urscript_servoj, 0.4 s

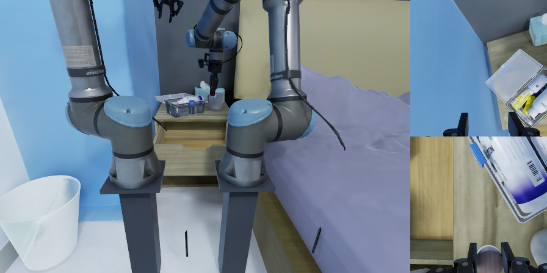R joints -74 -108 -98 -64 92 -78, 597 -120 128, 0 7 -100, 100 6 0, 29. L joints 60 -93 79 -93 -64 -15, 585 120 485, 47 23 -85, -12 -94 -32, 47. Camera -563 -1 375, 91 -7 -40, -6 -100 3
servoj([-1.2938, -1.8908, -1.7031, -1.1214, 1.6135, -1.3537]) # right
rq_move(169) # right
servoj([1.0413, -1.6179, 1.3755, -1.6313, -1.1090, -0.2533]) # left
rq_move(117) # left

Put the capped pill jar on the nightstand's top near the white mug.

servoj([-1.3347, -1.9886, -1.8249, -0.9032, 1.6142, -1.3948]) # right
rq_move(255) # right
rq_move(118) # left
